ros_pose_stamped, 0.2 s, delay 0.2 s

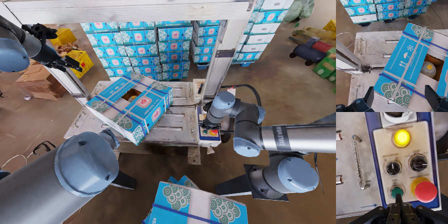R 256 -190 86, 9 0 -100, -14 -99 -1, 0. L 373 521 423, 48 -3 -88, -3 -100 2, 87. Camera -115 3 757, 59 7 -80, 7 -100 -4
right_pose: {position: {x: 0.2558, y: -0.1896, z: 0.0860}, orientation: {x: -0.996, y: 0.072, z: -0.045, w: 0.004}}
right_gripper: {position: 0.0001}
left_pose: {position: {x: 0.3732, y: 0.5208, z: 0.4231}, orientation: {x: 0.969, y: -0.014, z: 0.248, w: 0.013}}
left_gripper: {position: 0.0875}

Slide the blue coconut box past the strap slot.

right_pose: {position: {x: 0.2557, y: -0.1889, z: 0.0867}, orientation: {x: -0.996, y: 0.071, z: -0.045, w: 0.004}}
right_gripper: {position: 0.0000}
left_pose: {position: {x: 0.3794, y: 0.5426, z: 0.3885}, orientation: {x: 0.971, y: -0.087, z: 0.222, w: -0.014}}
